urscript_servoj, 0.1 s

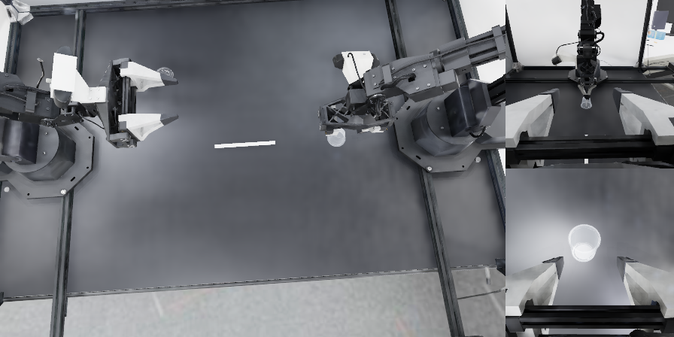R joints -1 -13 50 0 53 90, -3 -231 65, 0 -1 -100, 0 -100 1, 59. L joints 0 -33 68 0 -37 0, 4 120 264, 1 -100 2, -100 -1 1, 60. Camera -282 -7 817, 27 -1 -96, -6 -100 -1
servoj([-0.0170, -0.2231, 0.8780, 0.0014, 0.9303, 1.5643]) # right
rq_move(5) # right
servoj([0.0022, -0.5784, 1.1916, -0.0045, -0.6394, 0.0029]) # left
rq_move(3) # left

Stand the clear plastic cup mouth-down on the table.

servoj([-0.0262, -0.2703, 0.8385, 0.0021, 1.0194, 1.5677]) # right
rq_move(0) # right
servoj([0.0040, -0.5550, 1.1969, 0.0165, -0.6426, -0.0087]) # left
rq_move(2) # left
